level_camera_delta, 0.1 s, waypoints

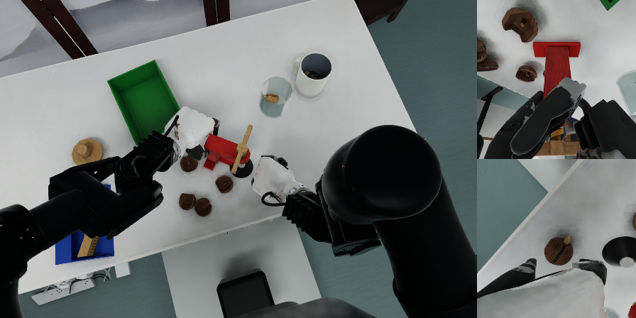R 88 756 153, 28 95 10, -85 20 48, 57, tips -18 129 189, -12 192 187, -25 143 149, -46 147 143, -68 151 138. L -65 713 236, 46 87 -17, 37 -1 93, 37, tips 44 115 189, 44 188 193, 49 130 148, 69 135 140, 89 138 129. Camera 810, 0 96 27, 100 0 0

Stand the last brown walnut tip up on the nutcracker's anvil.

R506533502495501502506t500500500i500500500 L502501497499500499480t500499500i500498500
